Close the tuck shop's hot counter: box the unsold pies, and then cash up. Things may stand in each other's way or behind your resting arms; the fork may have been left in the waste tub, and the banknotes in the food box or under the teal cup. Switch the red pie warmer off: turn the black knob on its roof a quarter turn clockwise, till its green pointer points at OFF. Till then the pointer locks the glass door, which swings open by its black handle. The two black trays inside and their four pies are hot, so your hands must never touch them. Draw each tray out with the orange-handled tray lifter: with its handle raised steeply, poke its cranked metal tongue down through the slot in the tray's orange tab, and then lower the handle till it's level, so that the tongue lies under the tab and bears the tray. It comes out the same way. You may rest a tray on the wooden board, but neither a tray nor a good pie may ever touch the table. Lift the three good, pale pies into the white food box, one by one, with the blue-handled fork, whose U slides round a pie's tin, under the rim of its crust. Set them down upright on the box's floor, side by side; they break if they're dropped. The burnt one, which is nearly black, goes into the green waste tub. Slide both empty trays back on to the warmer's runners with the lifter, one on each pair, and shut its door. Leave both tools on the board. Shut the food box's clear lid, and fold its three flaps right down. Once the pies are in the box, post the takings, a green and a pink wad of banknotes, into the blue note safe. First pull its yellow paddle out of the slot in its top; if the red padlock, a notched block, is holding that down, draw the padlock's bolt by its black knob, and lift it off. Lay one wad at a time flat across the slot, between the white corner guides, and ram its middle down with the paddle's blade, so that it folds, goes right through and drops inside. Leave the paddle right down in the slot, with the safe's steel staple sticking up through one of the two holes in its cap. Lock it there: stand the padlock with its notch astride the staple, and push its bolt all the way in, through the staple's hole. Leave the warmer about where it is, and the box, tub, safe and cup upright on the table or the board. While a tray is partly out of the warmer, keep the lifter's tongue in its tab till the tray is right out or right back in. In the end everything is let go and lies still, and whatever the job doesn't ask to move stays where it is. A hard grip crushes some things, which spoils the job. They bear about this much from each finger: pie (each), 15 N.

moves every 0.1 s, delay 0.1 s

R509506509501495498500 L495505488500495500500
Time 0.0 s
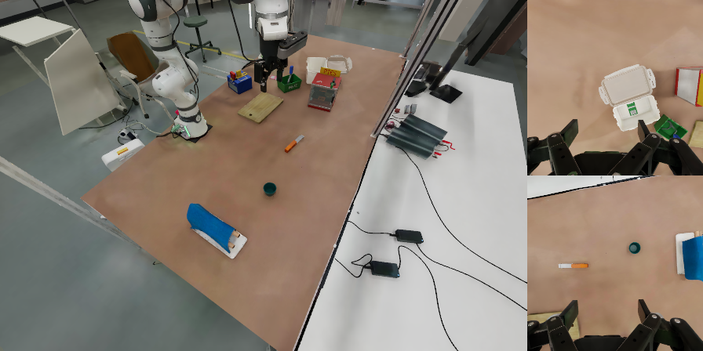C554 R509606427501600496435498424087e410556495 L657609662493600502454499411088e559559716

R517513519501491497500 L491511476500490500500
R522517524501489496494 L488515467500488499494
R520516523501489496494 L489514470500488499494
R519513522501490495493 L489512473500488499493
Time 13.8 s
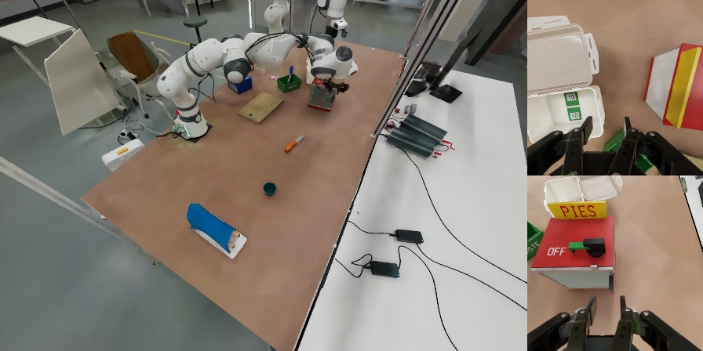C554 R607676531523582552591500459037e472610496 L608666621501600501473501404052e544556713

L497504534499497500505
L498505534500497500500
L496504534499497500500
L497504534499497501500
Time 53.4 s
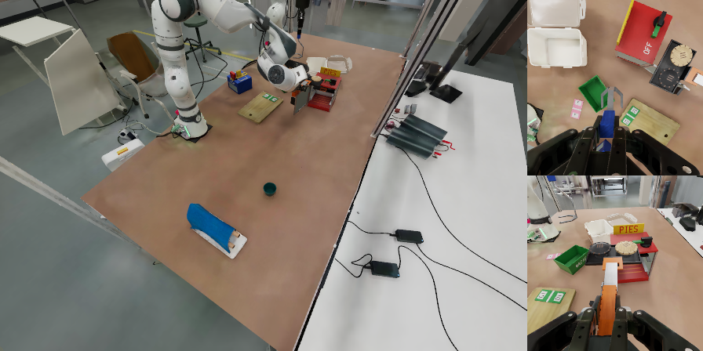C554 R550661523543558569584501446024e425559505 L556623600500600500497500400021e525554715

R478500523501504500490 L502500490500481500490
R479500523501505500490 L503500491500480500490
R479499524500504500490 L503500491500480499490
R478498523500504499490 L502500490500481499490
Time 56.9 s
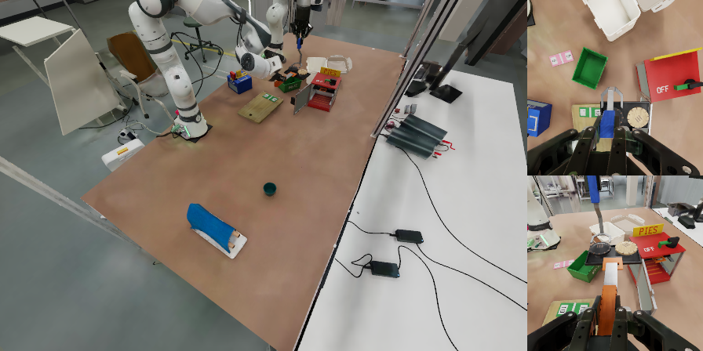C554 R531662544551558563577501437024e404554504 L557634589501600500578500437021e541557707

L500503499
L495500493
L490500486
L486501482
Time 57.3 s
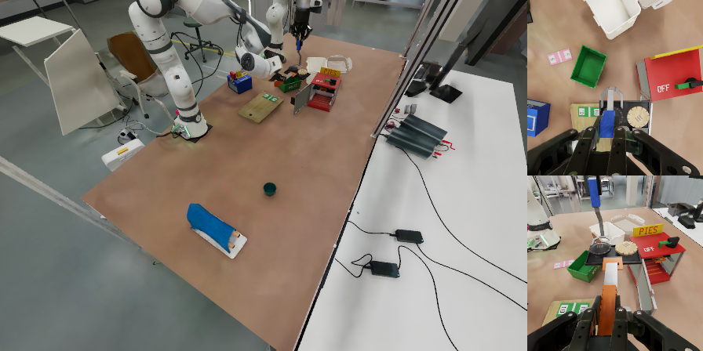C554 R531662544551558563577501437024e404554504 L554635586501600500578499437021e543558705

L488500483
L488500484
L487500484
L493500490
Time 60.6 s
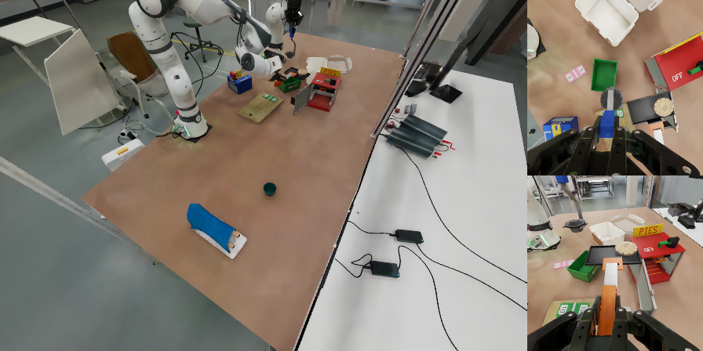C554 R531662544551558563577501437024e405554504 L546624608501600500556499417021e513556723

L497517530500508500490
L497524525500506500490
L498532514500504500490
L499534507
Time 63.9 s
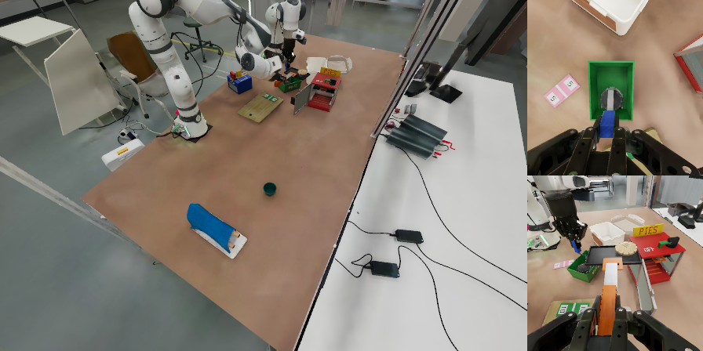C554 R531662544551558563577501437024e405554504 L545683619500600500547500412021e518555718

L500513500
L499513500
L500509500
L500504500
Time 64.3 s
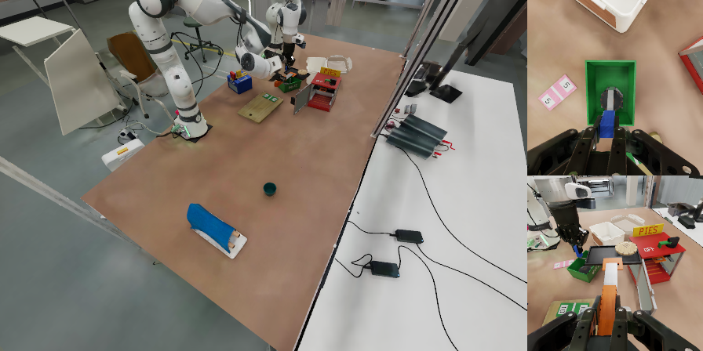C554 R531662544551558563577501437024e405554504 L546688619500600500547500412021e522555715

L510500506
L520500512
L528500517
L525501516
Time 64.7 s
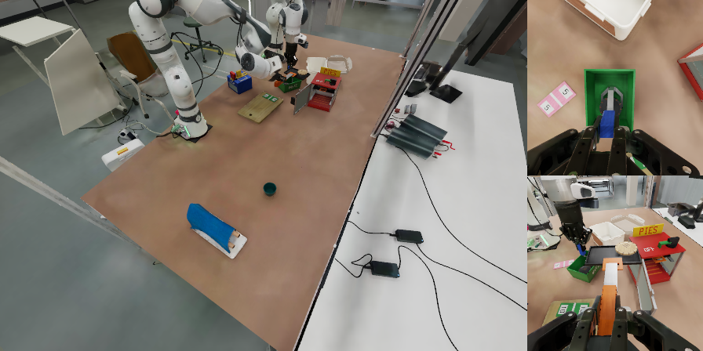C554 R531662544551558563577501437024e405554504 L553688622501600500548499412021e522555716

L513500509
L503500503
L497500499
L498500500
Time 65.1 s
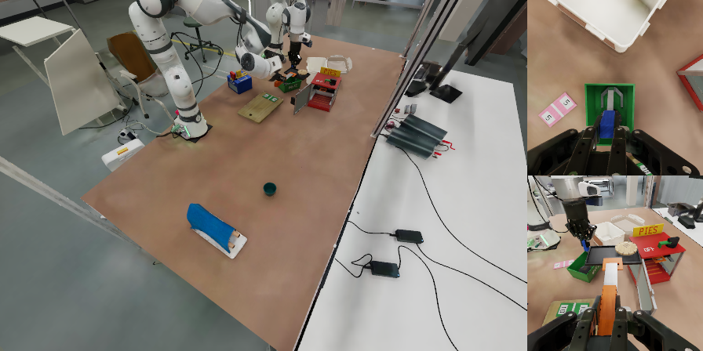C554 R531662544551558563577501437024e405554504 L556687624501600500547499412021e521555717

L499488501
L499475501
L499456501
L497449501
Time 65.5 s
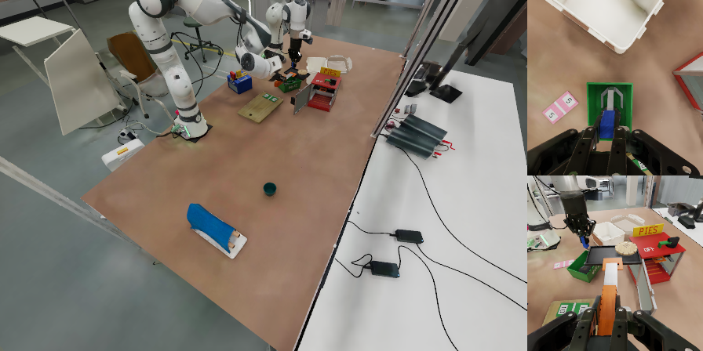C554 R531662544551558563577501437024e405554504 L556678624501600500547499412021e515555721

L498444501
L499444501
L500444502
L499444502
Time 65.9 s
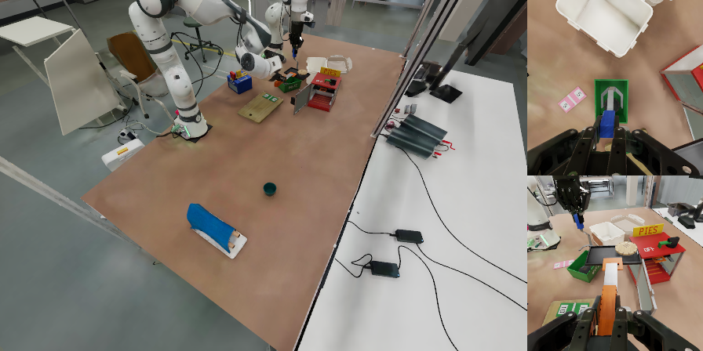C554 R531662544551558563577501437024e405554504 L556655624501600499547499412021e505557728

L499445501
L500444501
L505455490501498500490
L509465478501494500490
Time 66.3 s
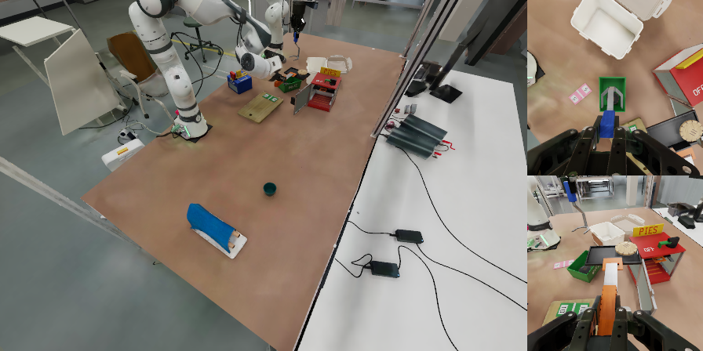C554 R531662544551558563577501437024e405554504 L556635624501600499548499412021e504558730

L512484468501492500490
L513494467501492500490
L512498468501492500490
L512497466501492500490
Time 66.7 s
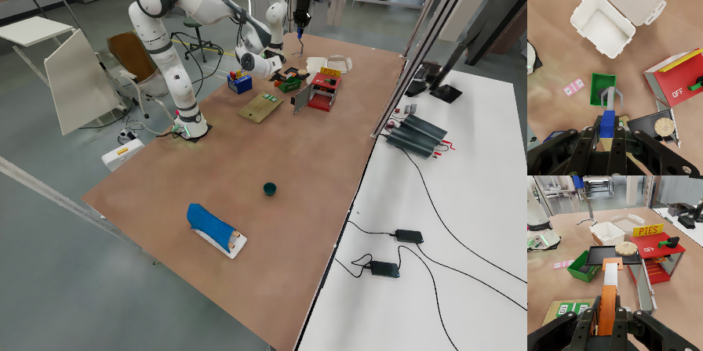C554 R531662544551558563577501437024e404554504 L560628610501600499558499419021e516555721

L513495466501492500490
L513496467501492500490
L512496467500492499490
L511496467500492499490
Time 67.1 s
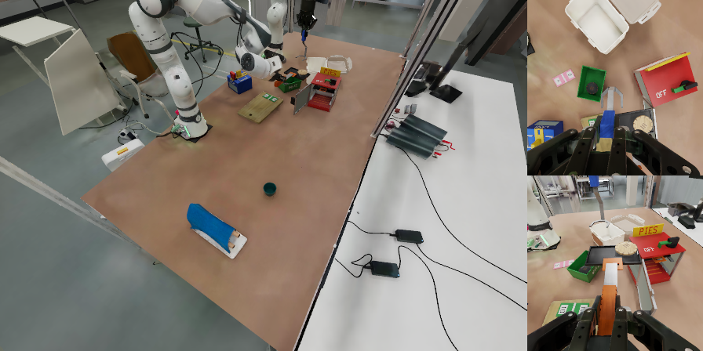C554 R531662544551558563577501437024e404554504 L565626596501600499568499426021e532555712

L507497480501496500490
L506498483501496500490
L507497483501495499490
L506497479500495499490
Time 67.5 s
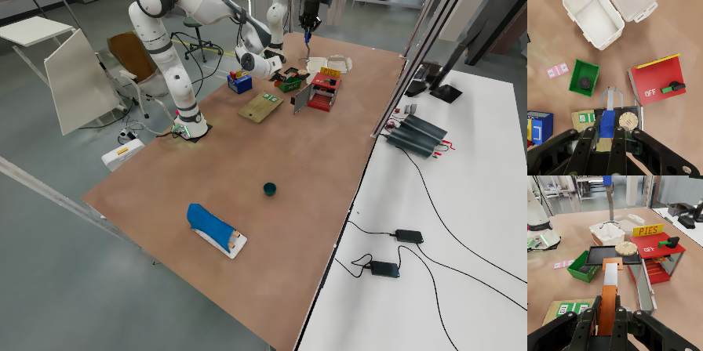C554 R531662544551558563577501437024e404554504 L568625588502600500573499431021e545558706

L505500487
L505498491500498500490
L502497492501498499490
L504499489501497500490
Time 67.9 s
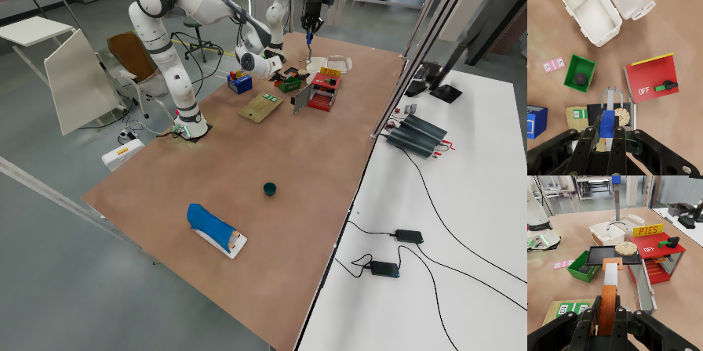C554 R531662544551558563577501437024e404554504 L569624583501600500575499434021e551560701

L505501491
L504500493500498500490
L503498493
L503499493500498500490
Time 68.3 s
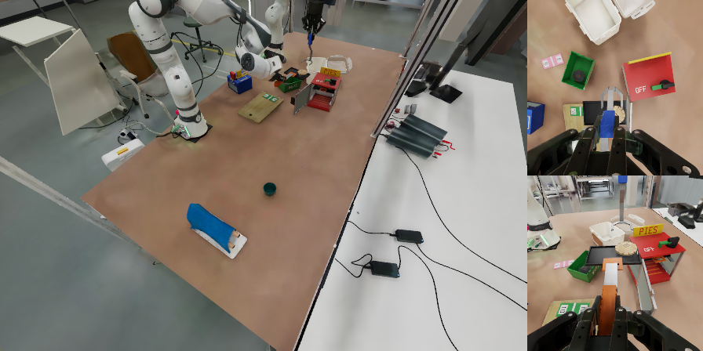C554 R531662544551558563577501437024e404554504 L570624580501600500577499437021e555563698

L504500492
L503501496
hold
hold
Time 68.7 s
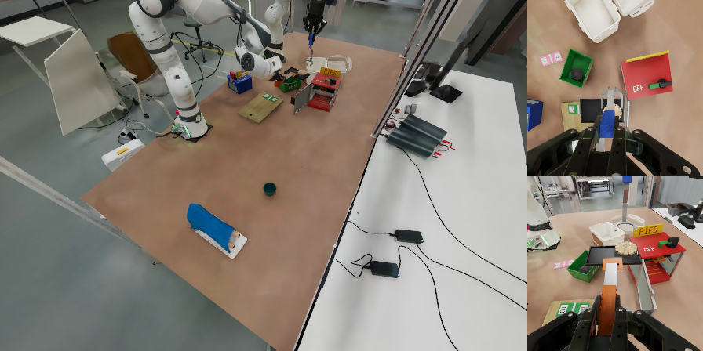C554 R531662544551558563577501437024e404554504 L571624578500600500578500438021e556564696

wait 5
L499508499
L499517499
L499523498
L499522498
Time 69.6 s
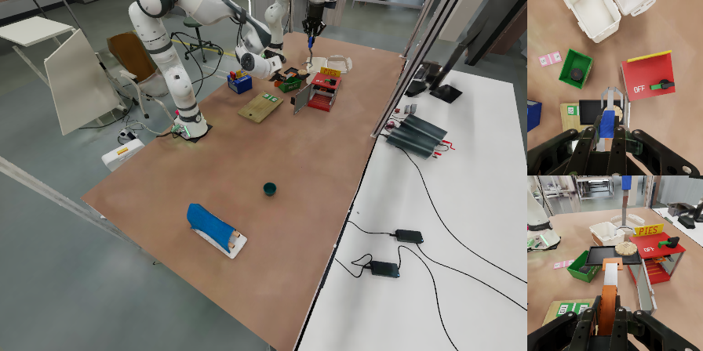C554 R531662544551558563577501437024e404554504 L571630578500600500578500438021e556564696

L499517499
L499515499
L501508499
L501502499
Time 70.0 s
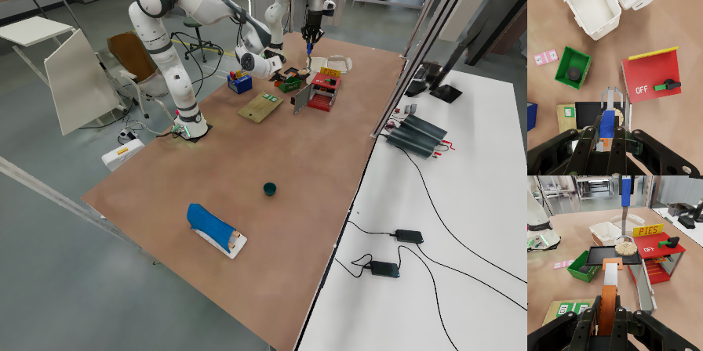C554 R531662544551558563577501437024e404554504 L571636577500600500578500438021e557565696

L495499493
L489500486
L486500481
L488500481
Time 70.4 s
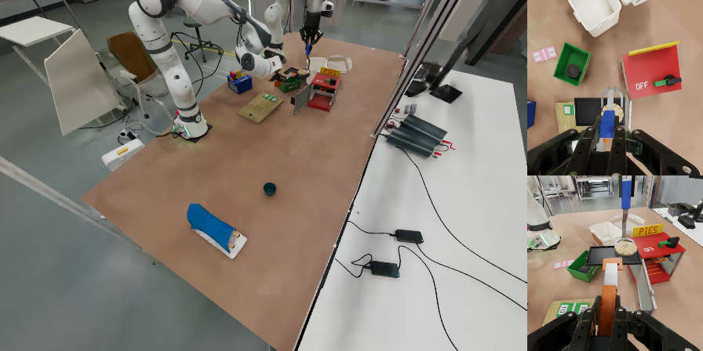C554 R531662544551558563577501437024e404554504 L567636573501600500578499438021e557566693

L490499483
L488500482
L492500489
L498500496
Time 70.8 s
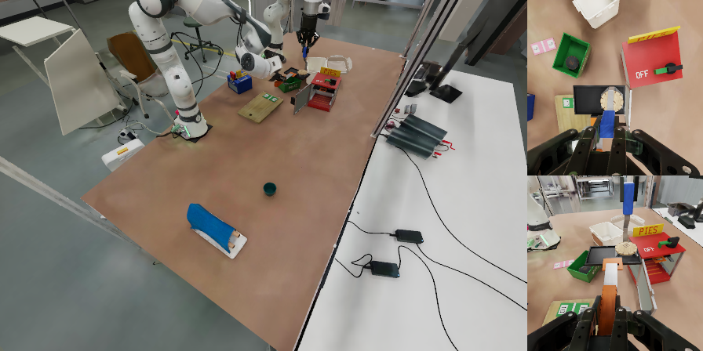C554 R531662544551558563577501437024e404554504 L562636567501600500578500438021e558570687

L503499501
hold
L499494500
L499489500
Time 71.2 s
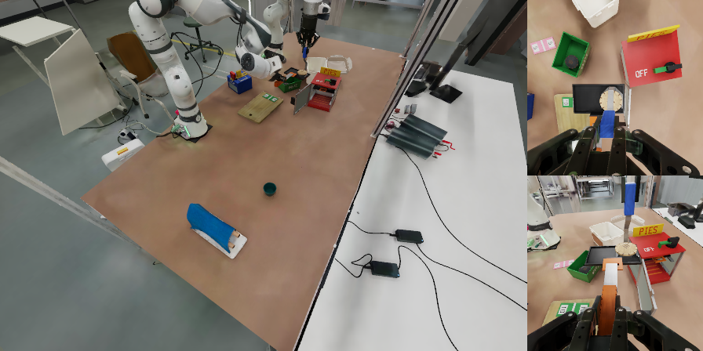C554 R531662544551558563577501437024e404554504 L563635567501600500578499438021e558570686

L499479500
L499475500
L500472500
L500473500
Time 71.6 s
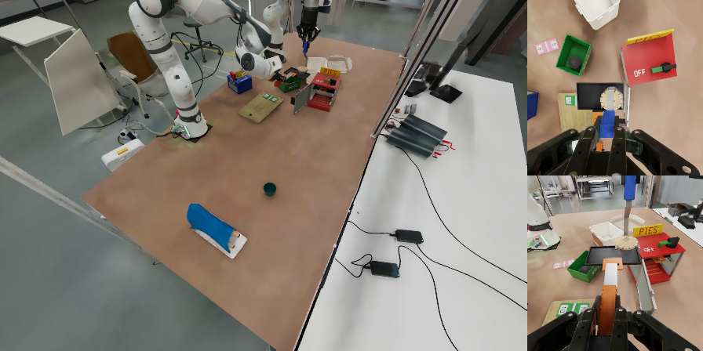C554 R531662544551558563577501437024e404554504 L562626567501600500578499438021e557570685

L500484499
L500496499
L501503499
L501502499
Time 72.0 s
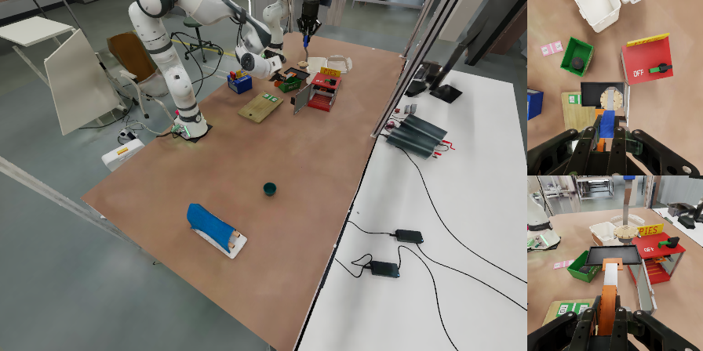C554 R531662544551558563577501437024e405554504 L562622567501600500578500438021e556571684

hold
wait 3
R510499489501499500490 L505502513500503500490
R519499479501497500490 L509504526500507500490
R527499471501496500490 L513505536500508500490
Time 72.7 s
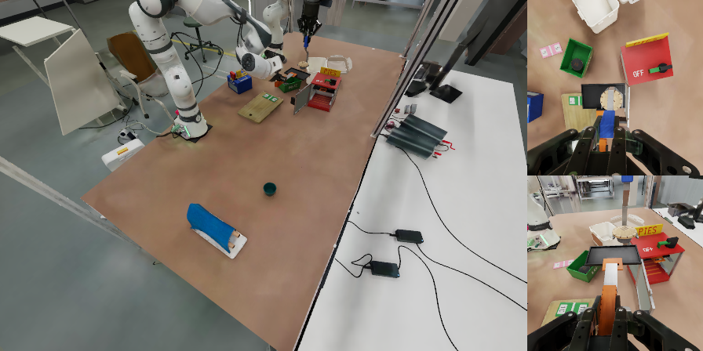C554 R534661539550557565578501438024e407555504 L564623572501600500575500434021e555568689

R525500473500496500490 L510506534500508500490
R524499477500496500490 L508507532500509500490
R524498476501496501490 L509507532499509500490
R524500473501496501490 L511506533499508500490
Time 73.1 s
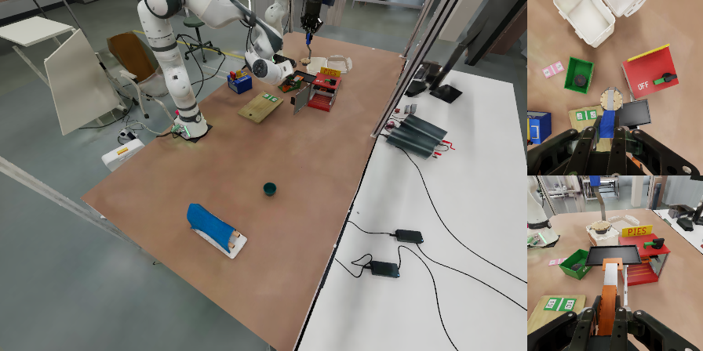C554 R543661528547557567582502442024e417557505 L569625585501600500566500425021e549560702

R524500474501496501490 L510506533500508500490
R524499475501496500490 L509506531500509500490
R524498475501496500490 L510506531499509500490
R524499474500496500490 L511505532499508500490
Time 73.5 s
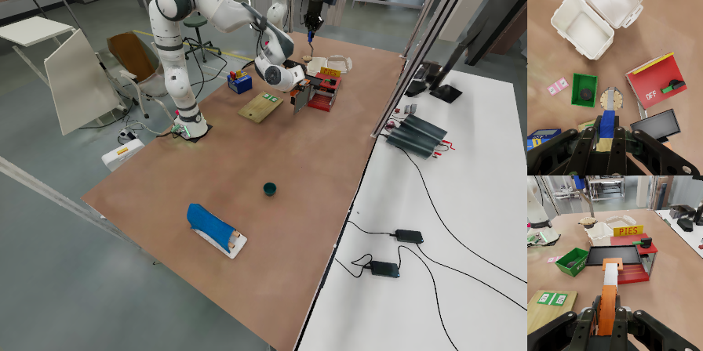C554 R552661517543557570584502446024e428561505 L574627598501600500556500417021e536555711

R524499475500495500490 L510506533500508500490
R525499475500496500490 L510506532500509500490
R525499474501496501490 L510506532499509500490
R523504475501496501490 L510505532499508500490
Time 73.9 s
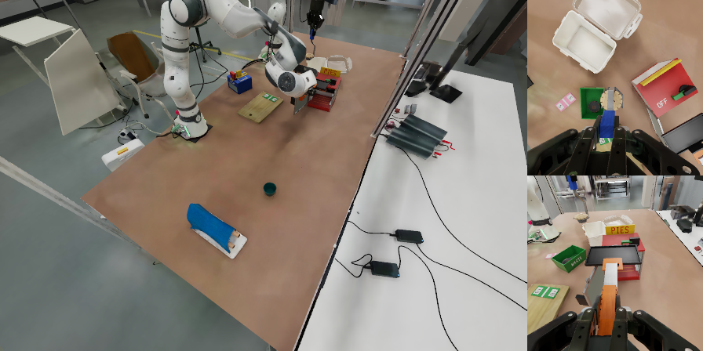C554 R561660506539557572587503451024e440567503 L579629612501600500545500411021e524554717

R523508476501496501490 L510505532500508500490
R517521483500497500490 L510506531500509500490
R512528490 L510506531500509501490
R506533499 L509506531499509501490
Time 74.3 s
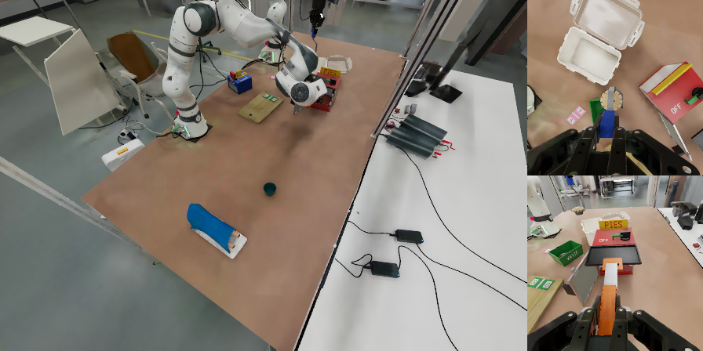C554 R567668498535557574589504455024e450575500 L584631625501600500533500406021e515555722

R503534501 L509505531499509500490
R501533502 L510505532499508500490
R500534502 L510505532500508500490
R501534502 L510506531500509500490
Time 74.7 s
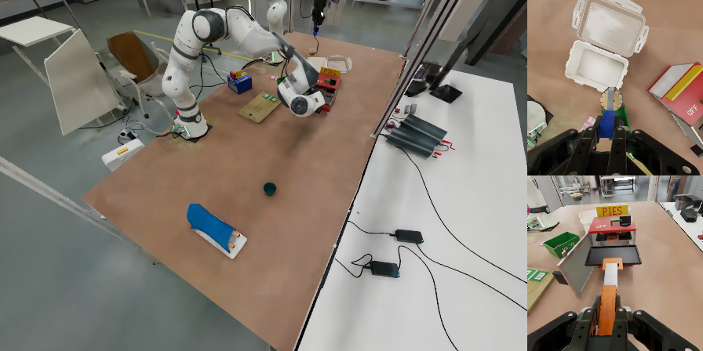C554 R567682498535557574589504455024e456581500 L589633638501600500521500402021e509556727

R501535503 L509506531500509500490
R501534503 L510505533500509500490
R501534502 L510505533500509500490
R507523512 L511505532500508500490
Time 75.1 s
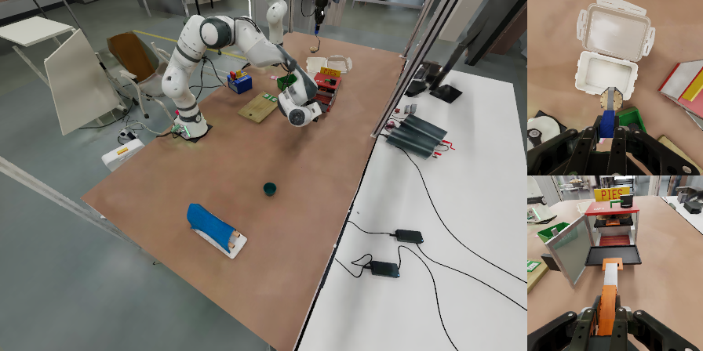C554 R567697499535557574589504455024e460587501 L594636651500600500508500400021e505557731

R513514523 L510505532500508499490
R511503520 L511505532500509499490
R504502506 L510506533500509500490
R500500495 L510511530500508500490
